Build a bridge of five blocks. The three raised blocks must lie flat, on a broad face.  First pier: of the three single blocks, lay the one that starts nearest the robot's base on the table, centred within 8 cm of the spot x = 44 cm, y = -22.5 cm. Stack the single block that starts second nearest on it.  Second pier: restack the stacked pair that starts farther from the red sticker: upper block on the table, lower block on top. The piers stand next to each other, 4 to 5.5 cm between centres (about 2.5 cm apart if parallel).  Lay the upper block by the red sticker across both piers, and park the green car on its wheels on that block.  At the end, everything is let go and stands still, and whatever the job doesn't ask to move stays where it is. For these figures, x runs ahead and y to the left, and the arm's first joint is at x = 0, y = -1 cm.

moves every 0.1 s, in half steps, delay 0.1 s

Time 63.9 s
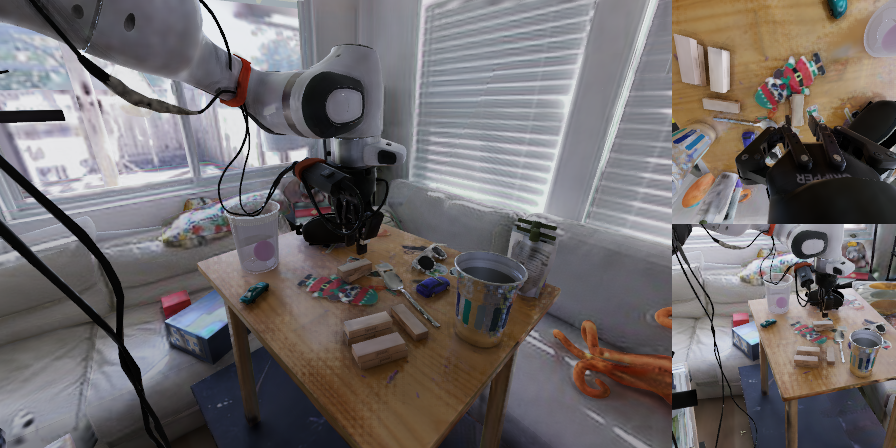C523 R508571387500600503447497585037e423482302

R500506504491504500500
R502506505494502499500
R502506505
R504504502
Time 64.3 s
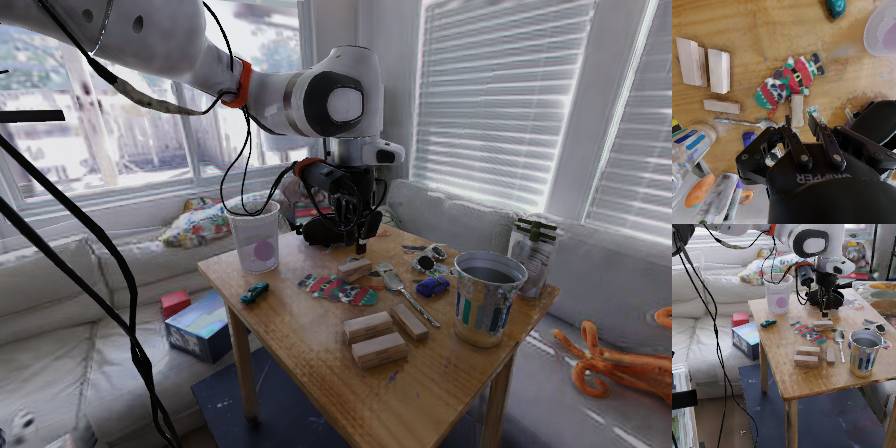C523 R508572388500600500448500586037e424483304

R504500497
R502498496
R500498496
hold
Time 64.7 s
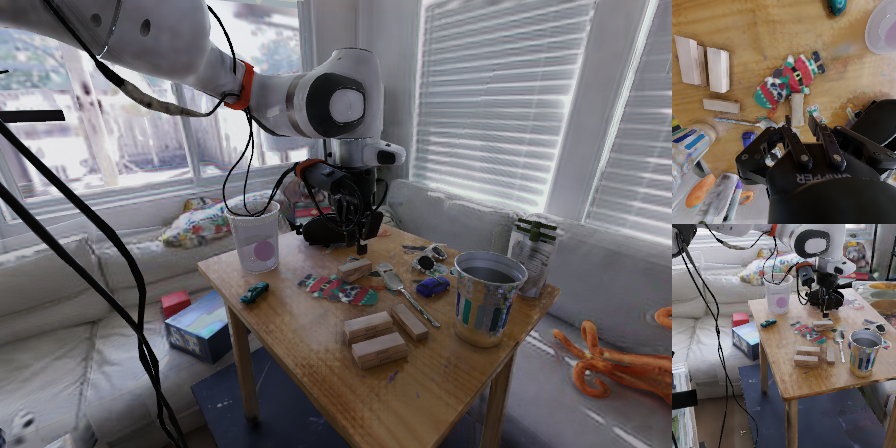C523 R508572388500600500449500586037e425483304

hold
hold
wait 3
R494516499500496500509
R493528501500492500509
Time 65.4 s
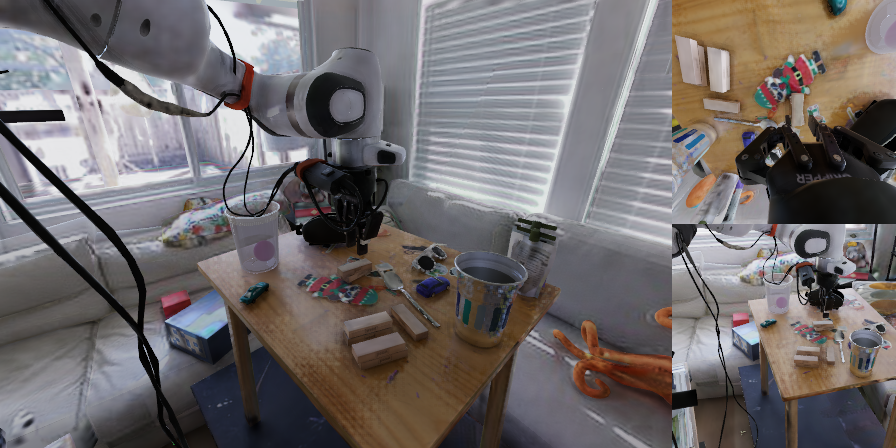C523 R508572388500600500449500586038e425483304

R490538502500490500508
R496542503503490499500
R500540504503492499500
R505536504503492499500
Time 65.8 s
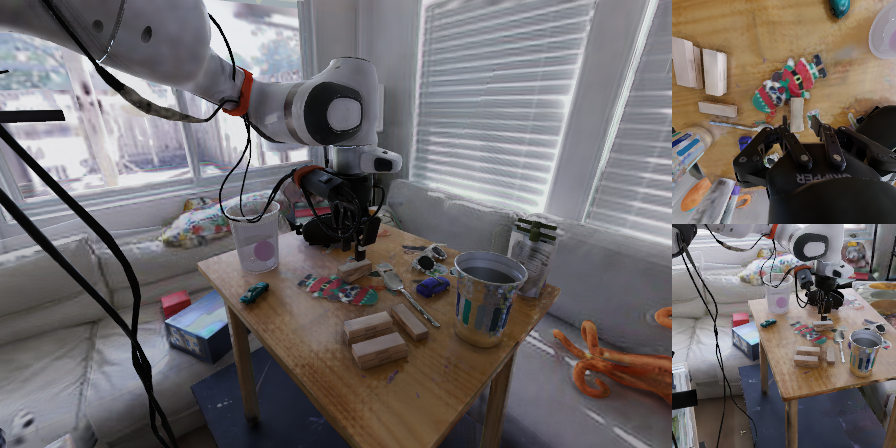C523 R506576388499600499447501585046e425483304

R506532505503494499500
R506530505504494497500
R506530505504494497500
R507528503504494497500
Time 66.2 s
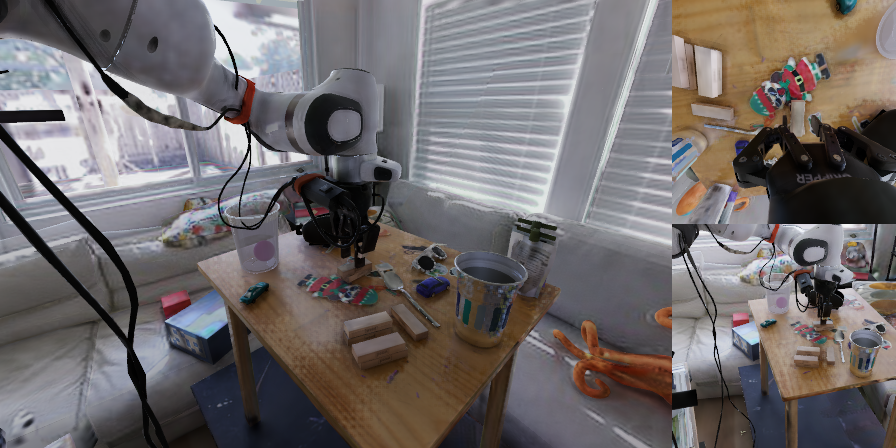C523 R506580388499600499446500584046e425484305

R507520503504496497500
R507516503
R507510503
R507510503
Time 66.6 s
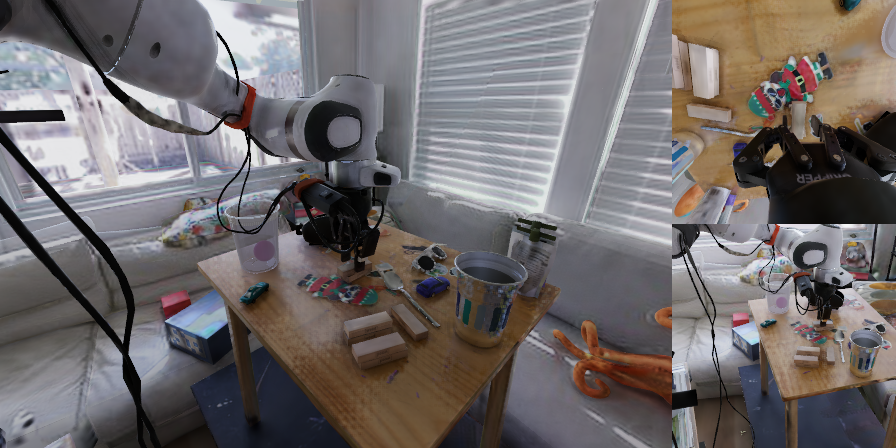C523 R506581388499600499446500584046e425484305

R507510503
R507510503
R505508503
R504506502
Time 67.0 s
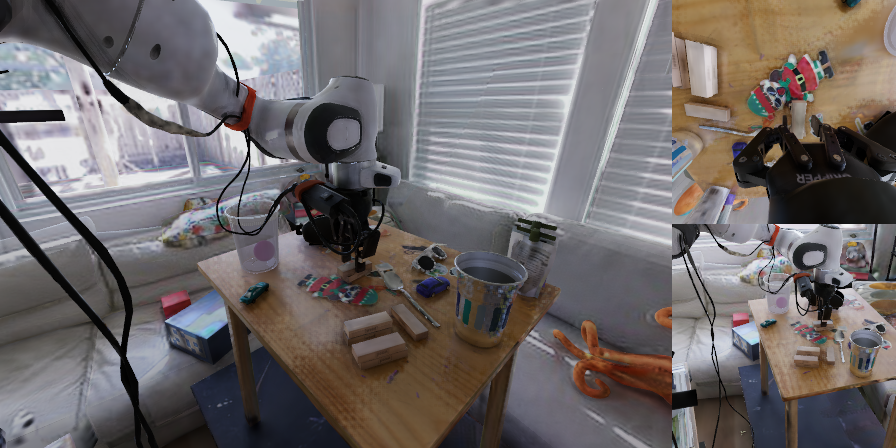C523 R507582388500600500446500584046e425484305

hold
hold
hold
hold
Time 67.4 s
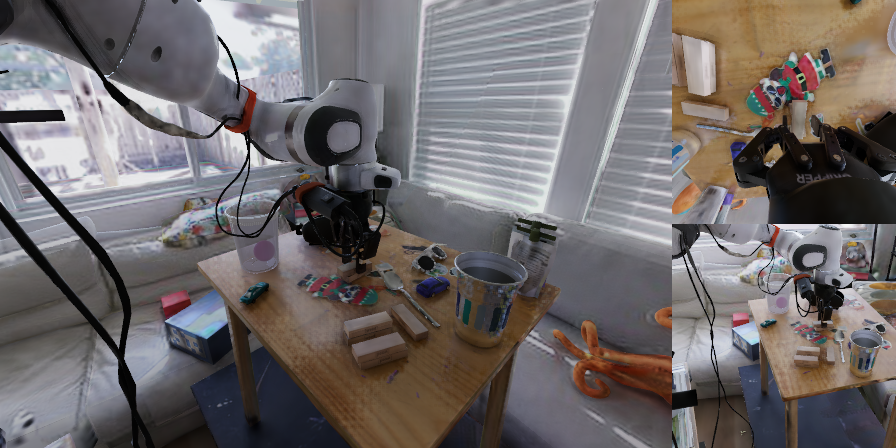C523 R507582388500600500445500583046e426484305

R501498498499500502460
R501498498499500502460
R501498498499500502460
R500498500499500502466
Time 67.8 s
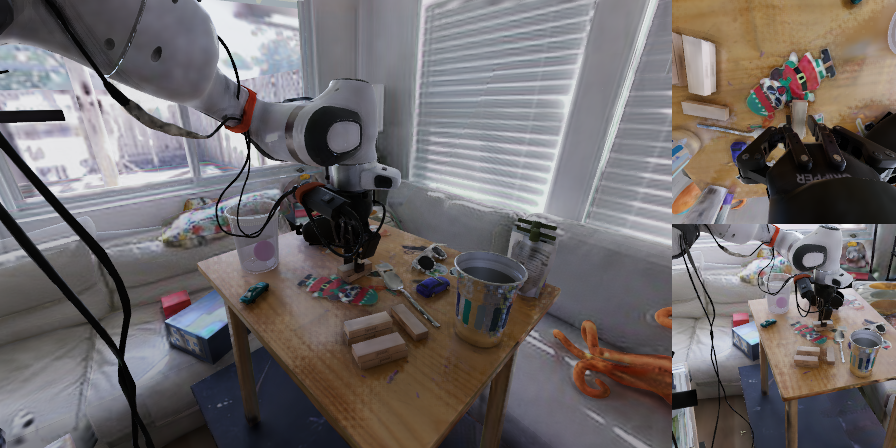C523 R507582388500600500445500583025e426484305

R500498500499500502476
R499500502499500502478
R499498502499500502478
R499498502499500502478
hold
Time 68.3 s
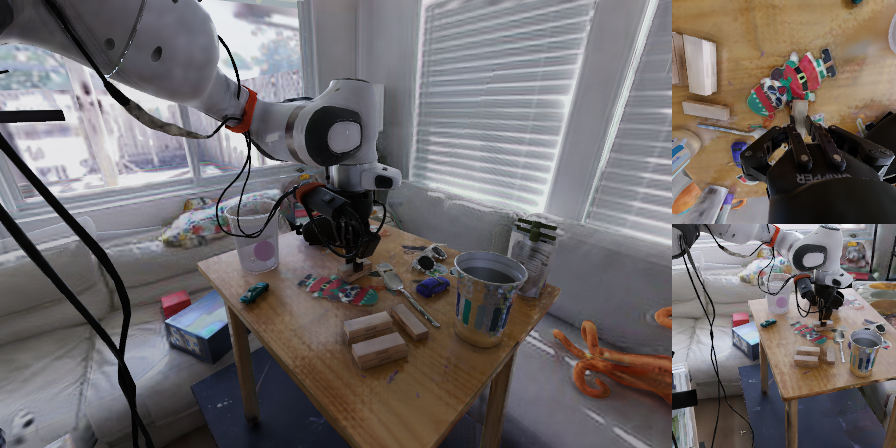C523 R507582388500600500445500583023e426484305

hold
hold
hold
R499478502
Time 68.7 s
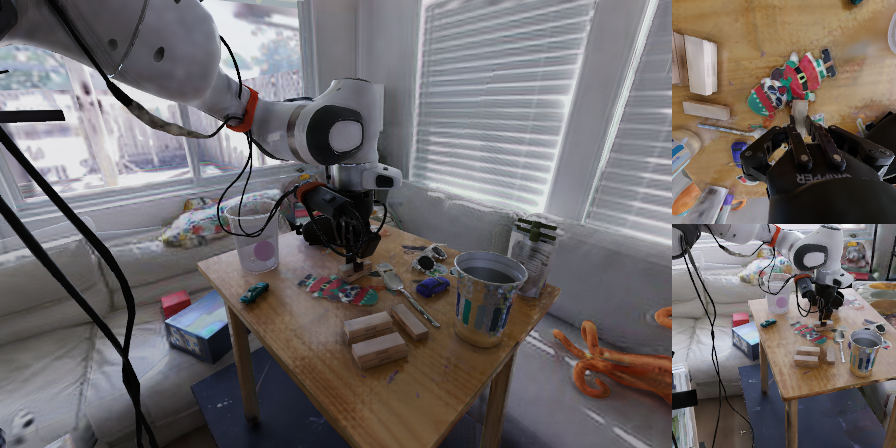C523 R507582388500600500445500583023e426484305

R497456501
R499444488501484498490
R500440473501470498490
R498450453501458498490
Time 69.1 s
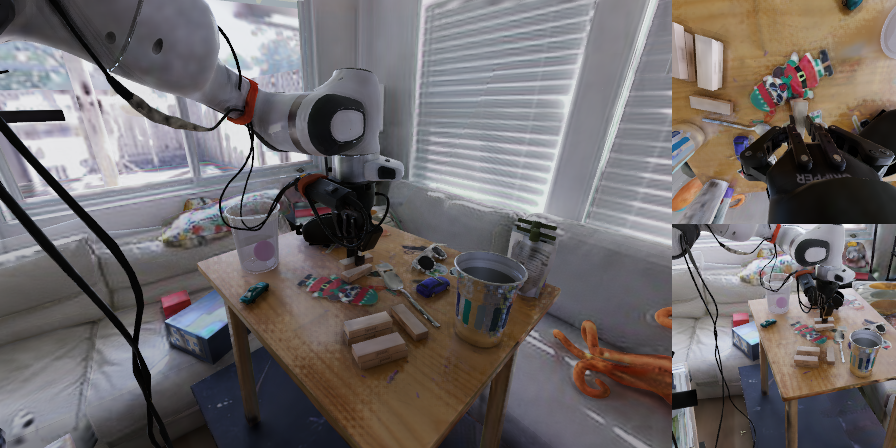C523 R508577388500600499440500580023e425484304

R497460437500454500490
R495474429502452501490
R490486424502450501490
R486494422502450501490
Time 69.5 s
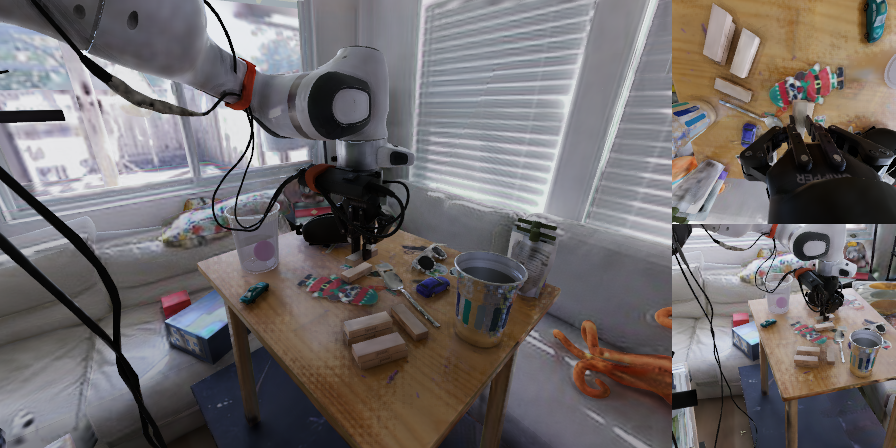C523 R511572378500600498420501560023e423482300

R482496422504450502490
R482498422504450500490
R484498423504450500490
R486498422505450498490
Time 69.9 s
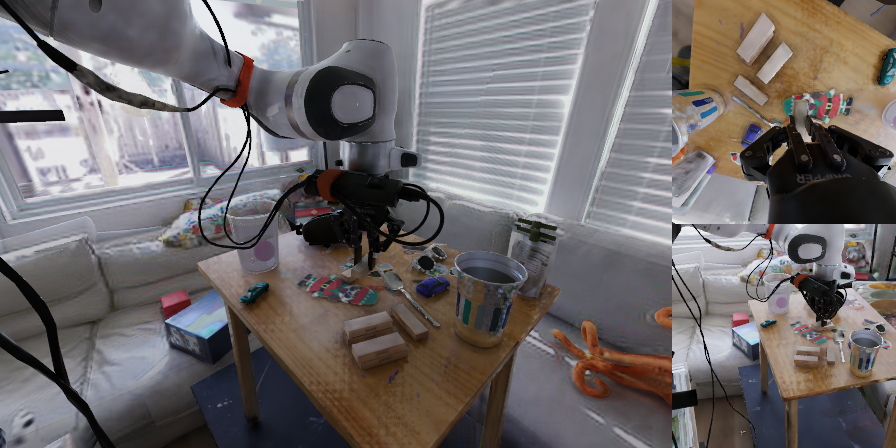C523 R511571368499600497408500539023e420480297

R488498423507452499490
R489500426508452497490
R491500427508452497490
R493502428508450497490
